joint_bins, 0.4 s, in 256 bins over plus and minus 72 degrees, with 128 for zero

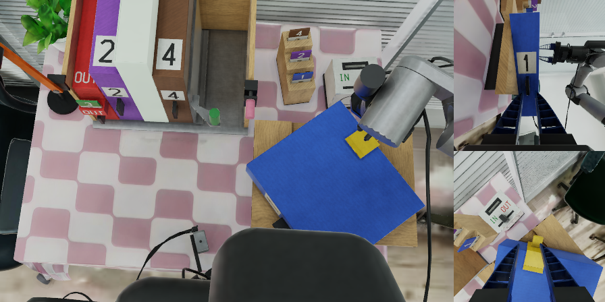R joints -61 -61 52 -109 -61 91 6, 415 -243 167, 24 -16 -96, -63 -78 -2, 43. L joints -1 38 -82 -99 -126 45 -131, 168 -54 112, 65 -76 0, -1 0 100, 23. Camera 96 33 1106, 25 1 -97, 5 -100 0

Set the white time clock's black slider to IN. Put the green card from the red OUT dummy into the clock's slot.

128 125 132 136 132 104 76 86 137 135 136 123 126 132 150 79
